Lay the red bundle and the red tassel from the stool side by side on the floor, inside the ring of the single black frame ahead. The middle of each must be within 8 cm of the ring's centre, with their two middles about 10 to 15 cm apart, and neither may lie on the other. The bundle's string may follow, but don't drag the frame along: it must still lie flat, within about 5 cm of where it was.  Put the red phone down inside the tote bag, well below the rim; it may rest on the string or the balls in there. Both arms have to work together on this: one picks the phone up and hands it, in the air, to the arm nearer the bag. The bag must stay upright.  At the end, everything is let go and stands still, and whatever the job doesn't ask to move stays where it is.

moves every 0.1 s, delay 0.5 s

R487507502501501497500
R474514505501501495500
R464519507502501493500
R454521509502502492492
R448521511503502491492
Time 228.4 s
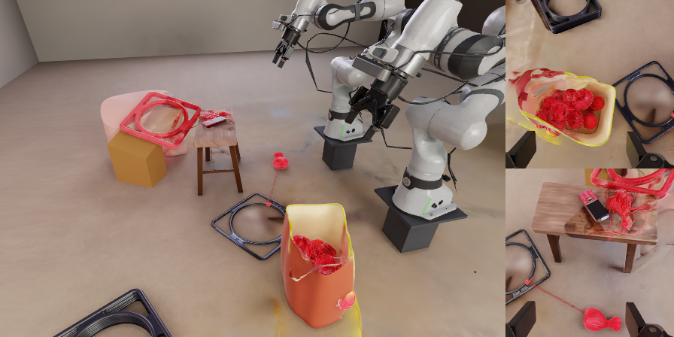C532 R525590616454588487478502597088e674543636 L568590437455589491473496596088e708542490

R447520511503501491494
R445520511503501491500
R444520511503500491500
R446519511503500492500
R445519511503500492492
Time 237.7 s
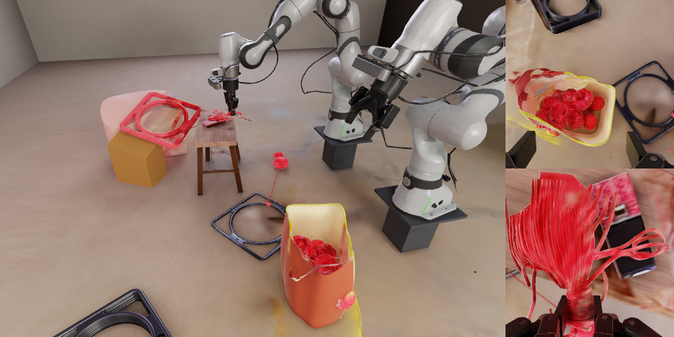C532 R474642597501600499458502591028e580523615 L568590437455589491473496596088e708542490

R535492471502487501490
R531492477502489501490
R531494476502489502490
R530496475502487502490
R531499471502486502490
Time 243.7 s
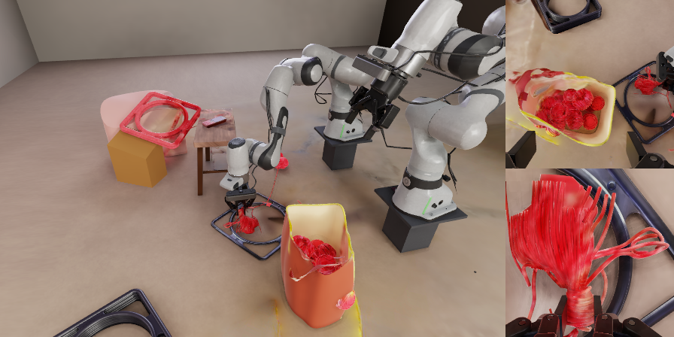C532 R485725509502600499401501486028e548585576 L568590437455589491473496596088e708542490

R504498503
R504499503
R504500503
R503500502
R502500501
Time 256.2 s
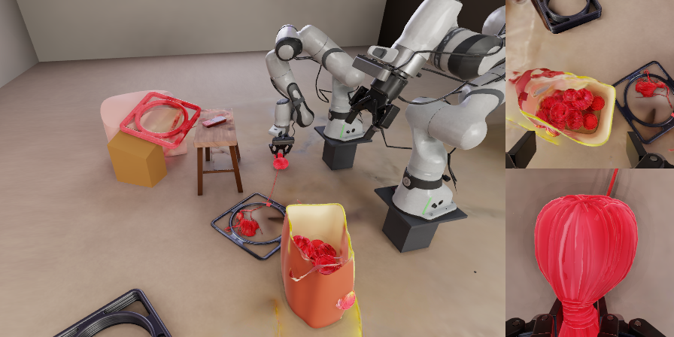C532 R539730637500600500400500493036e539564624 L568590437455589491473496596088e708542490

R492461463
R493457453
R496456451
R503464465501501498490
R504471466502501498490
R505477466502502498490
R503480460502502498490
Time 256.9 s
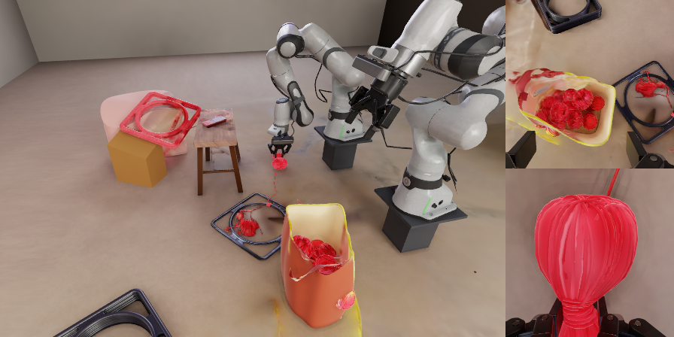C532 R536726631498600499400498491036e541560622 L568590437455589491473496596088e708542490

R504483467501502498490
R503484465502501498490
R501485464
R499485459
R498486467
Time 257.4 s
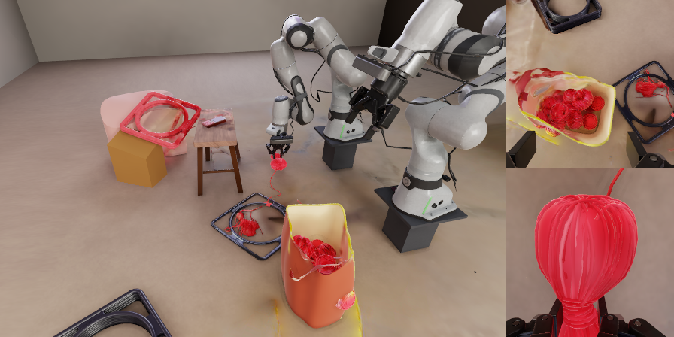C532 R533719616498600499401498488036e547551613 L568590437455589491473496596088e708542490

R497487465502501499490
R497487465
R496487460
R497488469
R496487466502501499490
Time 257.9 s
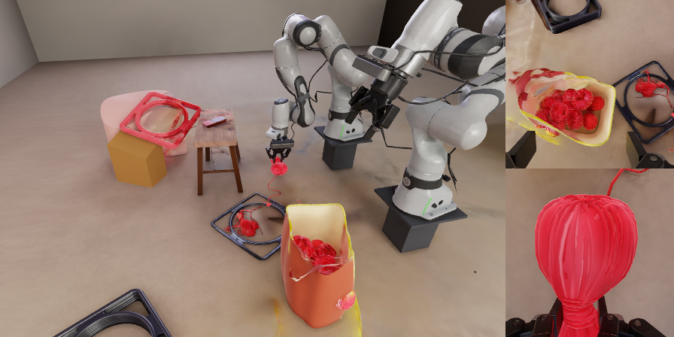C532 R533717601499600499401499487036e551548605 L568590437455589491473496596088e708542490

R496487465
R495487460502501499490
R497488469
R497488467
R497488465503501499490
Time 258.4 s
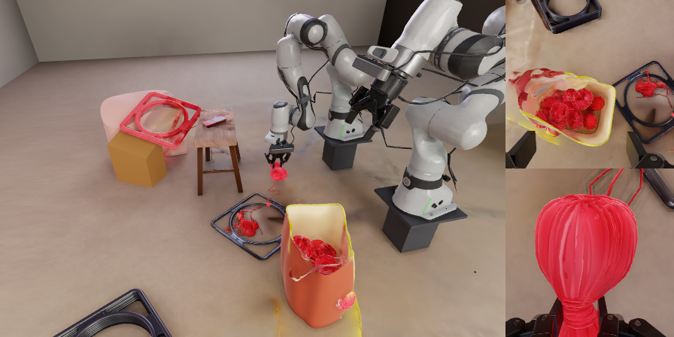C532 R531716587499600498401499486036e554546599 L568590437455589491473496596088e708542490

R495488460503501499490
R496488469503501500490
R496488467503501500490
R497489466503501500490
R496489460503501499490
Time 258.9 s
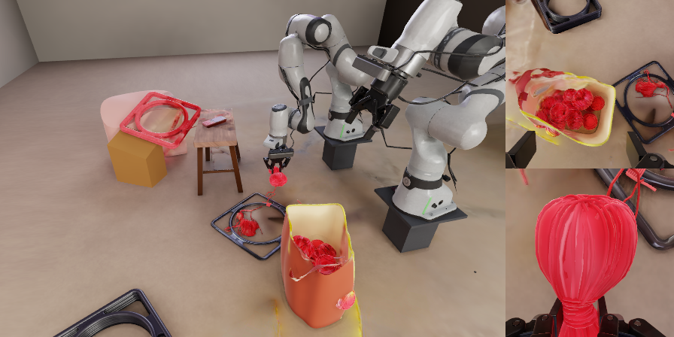C532 R529715573500600498401499484036e556546594 L568590437455589491473496596088e708542490

R497491469503501499490
R496492467503501500490
R495493466503501500490
R495494461503501500490
R496495469503501499490
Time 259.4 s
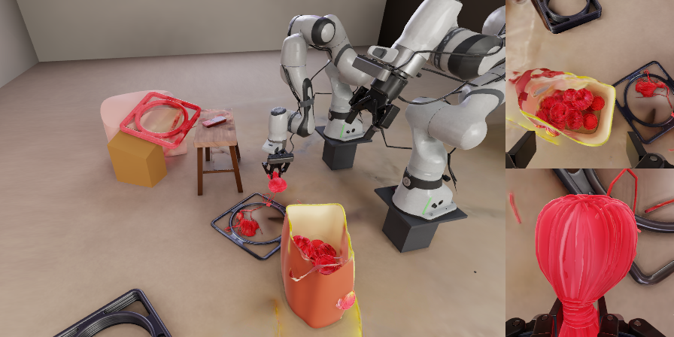C532 R527713559500600498402499482036e559546590 L568590437455589491473496596088e708542490

R496496467503501499490
R495497465503501499490
R494496459
R495497468503502500490
R495500466
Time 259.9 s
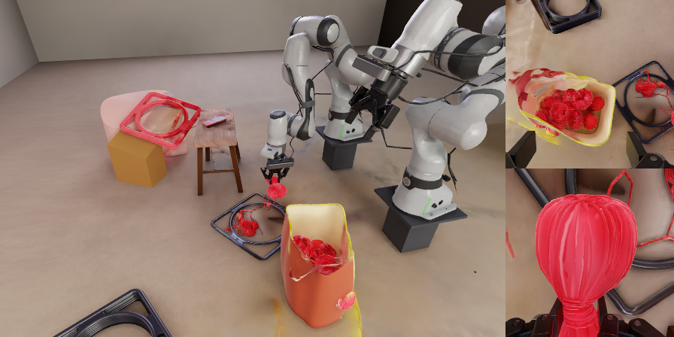C532 R524711544499600498402499480036e561547585 L568590437455589491473496596088e708542490

R495503465503501500490
R494505462
R495505468
R496511476
R497516485503501500490
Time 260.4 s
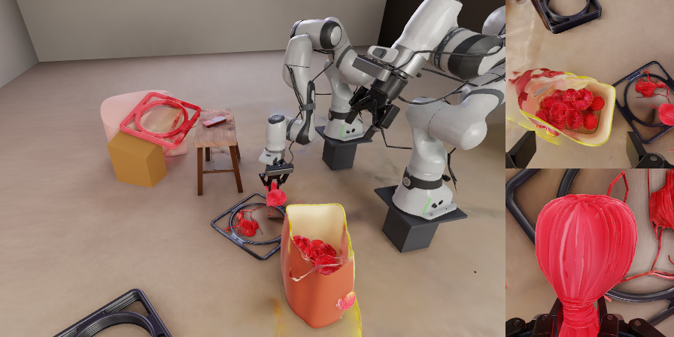C532 R522710530500600498402500479035e562550581 L568590437455589491473496596088e708542490

R498518491503501500490
R498517494503502500490
R497514495503502500490
R497510495503502501490
R497508495503502501490
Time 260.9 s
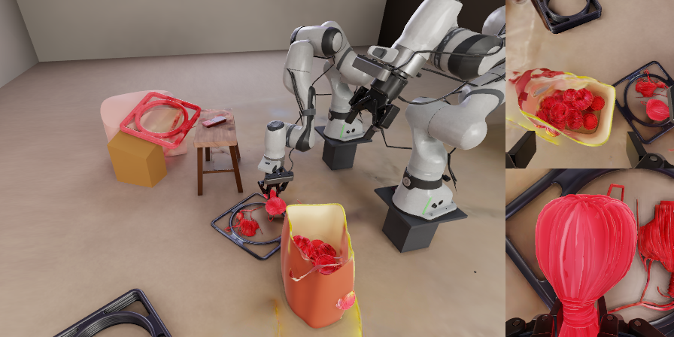C532 R521712518500600498402500478035e562555576 L568590437455589491473496596088e708542490

R498506496503501501490
R498506497503501501490
R498505498503501501490
R498503499503502501490
R498500501503502501490
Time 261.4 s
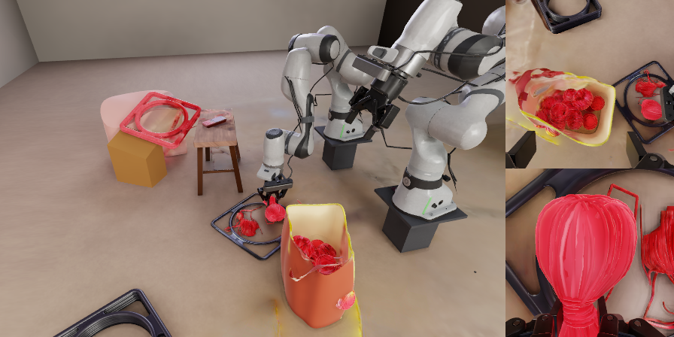C532 R521719515501600498403501478035e560561573 L568590437455589491473496596088e708542490

R498498501503502501490
R498497502503502501490
R499496502503502501490
R499496503503501501490
R499496503503501501490
